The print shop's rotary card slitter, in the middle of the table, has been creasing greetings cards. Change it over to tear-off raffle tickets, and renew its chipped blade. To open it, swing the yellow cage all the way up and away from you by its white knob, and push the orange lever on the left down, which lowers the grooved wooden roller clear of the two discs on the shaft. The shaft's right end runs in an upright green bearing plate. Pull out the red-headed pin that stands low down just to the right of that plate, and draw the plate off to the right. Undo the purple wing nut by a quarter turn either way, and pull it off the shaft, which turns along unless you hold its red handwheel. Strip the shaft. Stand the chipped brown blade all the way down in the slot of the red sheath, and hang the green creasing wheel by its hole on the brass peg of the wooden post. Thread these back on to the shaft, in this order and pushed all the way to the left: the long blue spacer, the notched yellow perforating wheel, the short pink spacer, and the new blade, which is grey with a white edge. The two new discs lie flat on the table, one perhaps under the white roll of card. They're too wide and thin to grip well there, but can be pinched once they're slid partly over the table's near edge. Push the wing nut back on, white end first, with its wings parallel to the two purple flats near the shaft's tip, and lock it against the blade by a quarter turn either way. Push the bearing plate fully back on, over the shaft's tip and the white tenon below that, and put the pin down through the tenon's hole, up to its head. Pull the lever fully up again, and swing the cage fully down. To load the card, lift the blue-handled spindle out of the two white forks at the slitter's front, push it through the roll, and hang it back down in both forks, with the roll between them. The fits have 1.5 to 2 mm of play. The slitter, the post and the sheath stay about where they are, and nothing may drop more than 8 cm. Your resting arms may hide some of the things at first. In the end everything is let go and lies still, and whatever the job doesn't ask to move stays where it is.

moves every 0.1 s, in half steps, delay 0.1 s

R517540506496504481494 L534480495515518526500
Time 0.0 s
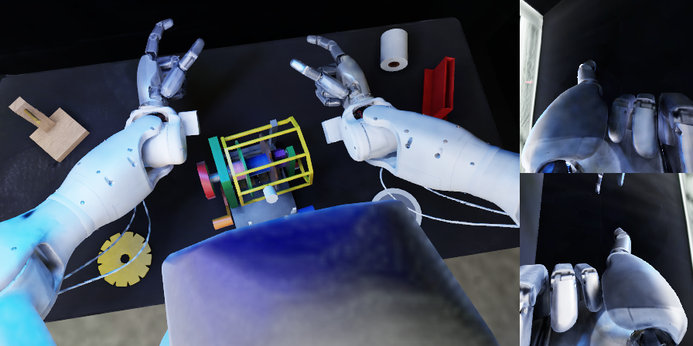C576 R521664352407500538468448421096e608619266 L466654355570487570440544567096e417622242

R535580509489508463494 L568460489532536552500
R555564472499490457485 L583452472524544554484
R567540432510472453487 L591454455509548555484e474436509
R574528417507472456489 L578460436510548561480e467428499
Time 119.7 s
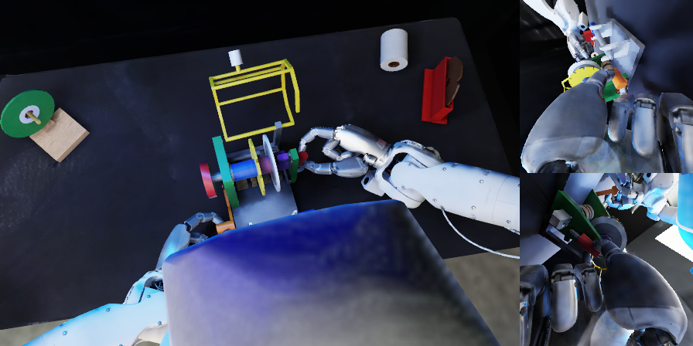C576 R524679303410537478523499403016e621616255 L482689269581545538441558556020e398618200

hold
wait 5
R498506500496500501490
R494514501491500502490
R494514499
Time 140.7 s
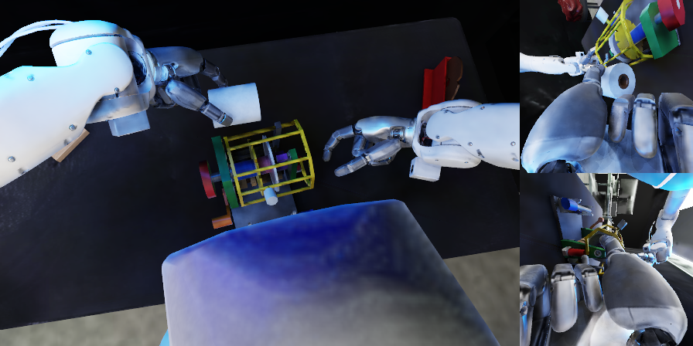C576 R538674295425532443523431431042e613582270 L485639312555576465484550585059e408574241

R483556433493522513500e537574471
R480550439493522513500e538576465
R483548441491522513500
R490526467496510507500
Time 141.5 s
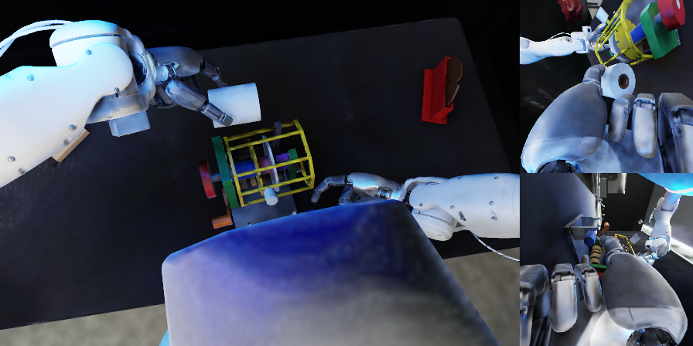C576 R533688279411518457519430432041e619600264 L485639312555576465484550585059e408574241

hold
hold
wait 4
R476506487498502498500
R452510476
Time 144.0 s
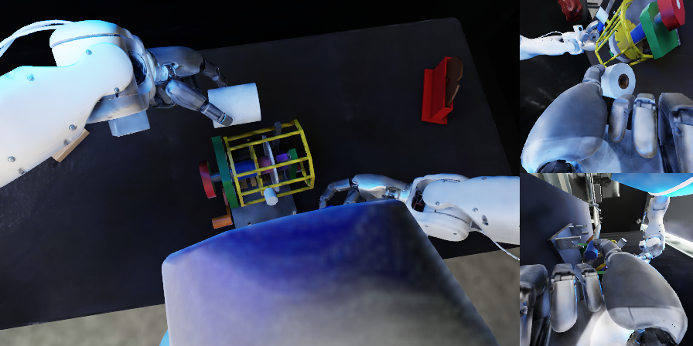C576 R536676275413512452522423440017e628595254 L485639312555576465484550585059e408574241

R583432544483494505490
R569428561489496506490
R545428579495500505490
R524432591501504504490
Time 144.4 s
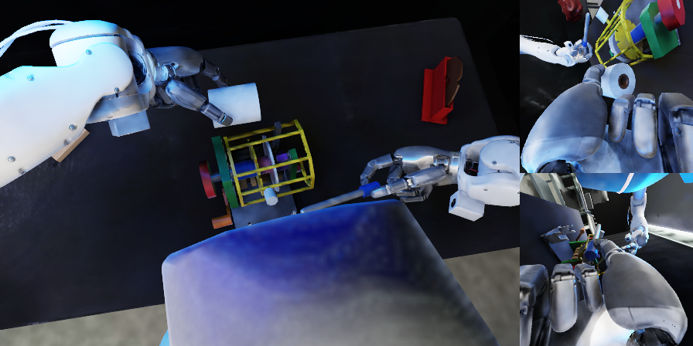C576 R552661286415503448528417451017e635590244 L485639312555576465484550585059e408574241

R500438598506506501490
R483444601508508500490
R462448598509510496490
R448454595508512491490
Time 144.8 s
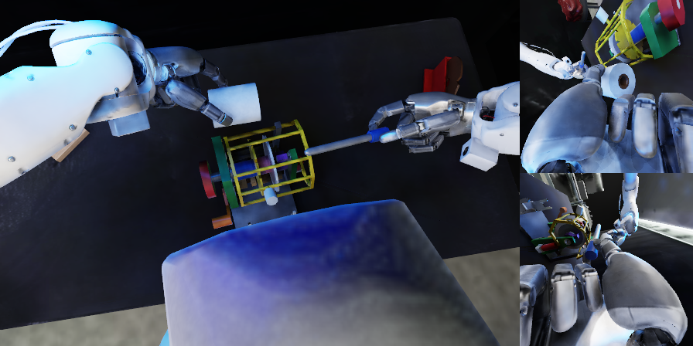C576 R551647307412504453525419446017e631586250 L485639312555576465484550585059e408574241

R440458575503516484490
R433464556496520479490e481478521
R461478529496512489490
R493494505
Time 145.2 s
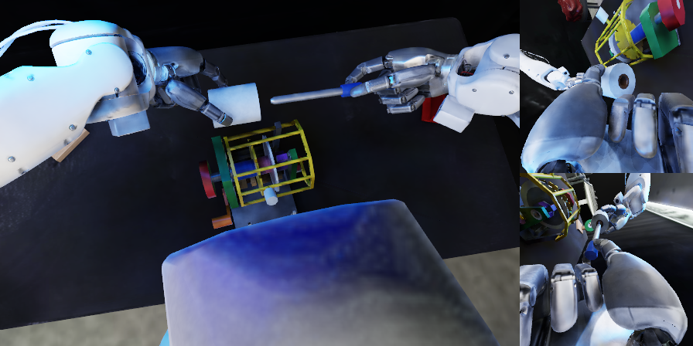C576 R539639322408515463509418444017e626582257 L485639312555576465484550585059e408574241

hold
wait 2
R485502501500498498490
R474504499501496496490
R472502496
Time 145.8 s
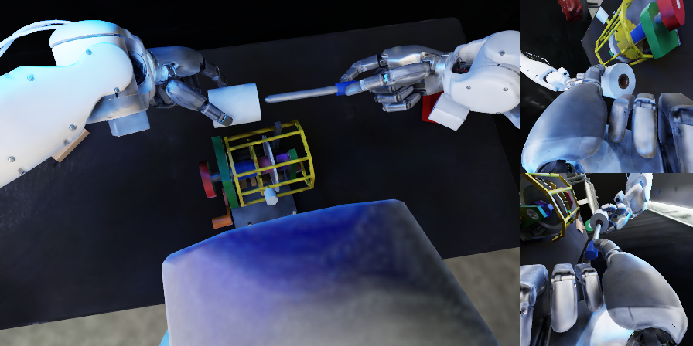C576 R537639322409516463508418444017e625581258 L485639312555576465484550585059e408574241

R474500497
R458500494
R443500488
R439498488
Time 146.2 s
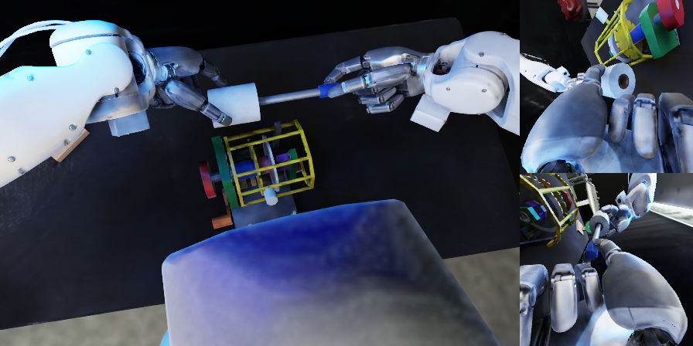C576 R528639321409517462508418444017e622580262 L485639312555576465484550585059e408574241

R439498490
R437500489
R437500489
R451500492
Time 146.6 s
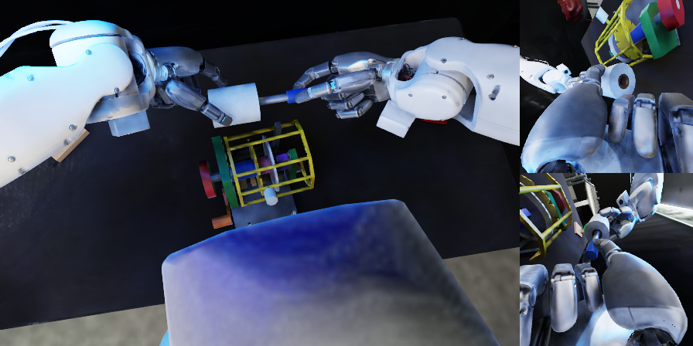C576 R515639318409517462508418444017e617580266 L485639312555576465484550585059e408574241

R463500492
R482500496
hold
hold
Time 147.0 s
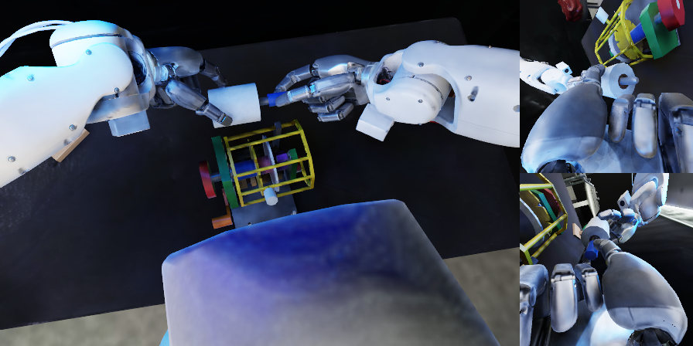C576 R508639317409517462508418444017e613580269 L485639312555576465484550585059e408574241

hold
L498500500500500500531
L498500500500500500531
L500500500500500500522
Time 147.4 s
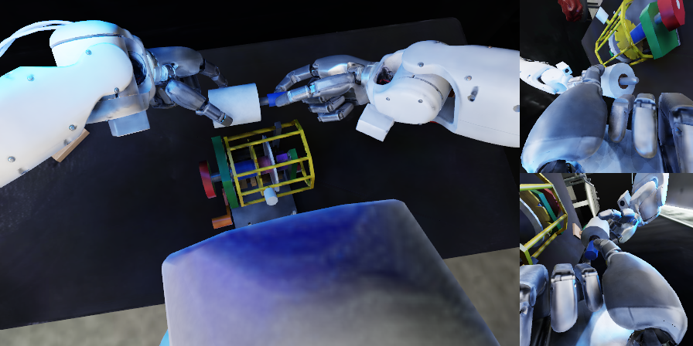C576 R508639317409517462508418444017e613580269 L485639312555576465484550585071e408574241

hold
hold
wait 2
L471468512502496500500
L442436525
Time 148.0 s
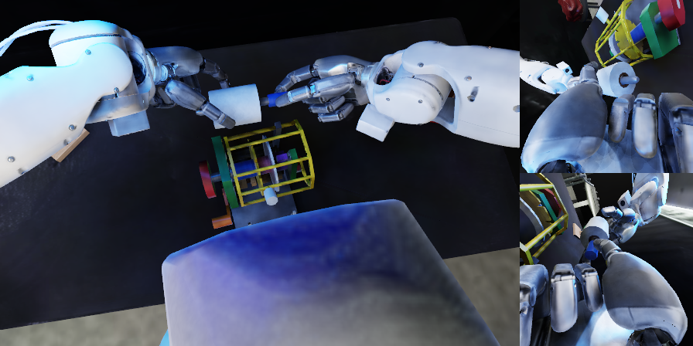C576 R509639317409517462508418444017e613580269 L484637313555576466484550585083e407574239

L419460487505488497500
L407492444508482491500
L425518415499486484500e441534382
L454536395492492478500e455546383
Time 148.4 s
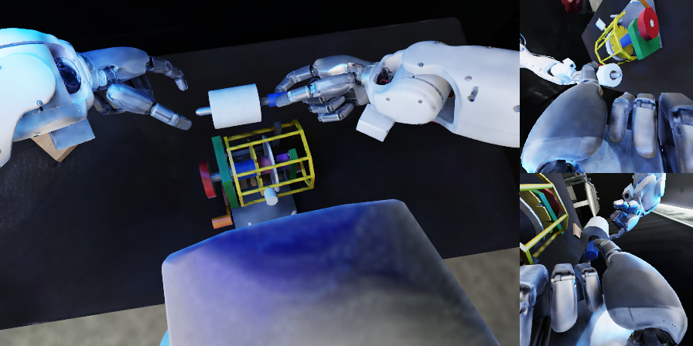C576 R509639317409517462508418444017e613580269 L467632306561574472479549585083e398576224

L470538406494488478500
L480538420496484481500
L483536425495484483500
L484534429495484483500
